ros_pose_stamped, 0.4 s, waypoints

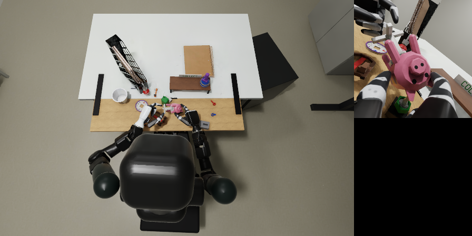R 441 -40 102, 63 77 -11, 70 -51 49, 55, tips 10 32 210, 16 100 204, -3 55 138, -25 64 135, -47 75 136. L 415 55 143, 25 -96 14, 92 28 27, 36, tips 7 47 189, 16 135 185, 25 88 133, 47 96 126, 69 107 120. Camera 31 -35 1120, 32 0 -95, 4 -100 1
right_pose: {position: {x: 0.4409, y: -0.0401, z: 0.1025}, orientation: {x: -0.570, y: -0.478, z: -0.657, w: 0.121}}
right_gripper: {position: 0.0550}
right_thumb: {thumb_x: 0.0104, thumb_y: 0.0317, thumb_z: 0.2105}
right_index: {index_x: 0.0157, index_y: 0.1003, index_z: 0.2036}
right_middle: {middle_x: -0.0025, middle_y: 0.0546, middle_z: 0.1377}
right_ring: {ring_x: -0.0253, ring_y: 0.0636, ring_z: 0.1353}
right_little: {little_x: -0.0473, little_y: 0.0750, little_z: 0.1355}
left_pose: {position: {x: 0.4146, y: 0.0548, z: 0.1432}, orientation: {x: 0.468, y: 0.458, z: -0.376, w: 0.655}}
left_gripper: {position: 0.0360}
left_thumb: {thumb_x: 0.0066, thumb_y: 0.0466, thumb_z: 0.1886}
left_index: {index_x: 0.0161, index_y: 0.1351, index_z: 0.1854}
left_middle: {middle_x: 0.0252, middle_y: 0.0883, middle_z: 0.1333}
left_ring: {ring_x: 0.0470, ring_y: 0.0956, ring_z: 0.1261}
left_little: {little_x: 0.0688, little_y: 0.1065, little_z: 0.1203}

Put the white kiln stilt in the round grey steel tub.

right_pose: {position: {x: 0.4407, y: -0.0390, z: 0.1059}, orientation: {x: -0.567, y: -0.476, z: -0.661, w: 0.123}}
right_gripper: {position: 0.0095}
right_index: {index_x: 0.0155, index_y: 0.0998, index_z: 0.2036}
left_pose: {position: {x: 0.4146, y: 0.0528, z: 0.1422}, orientation: {x: 0.470, y: 0.459, z: -0.375, w: 0.654}}
left_gripper: {position: 0.0339}
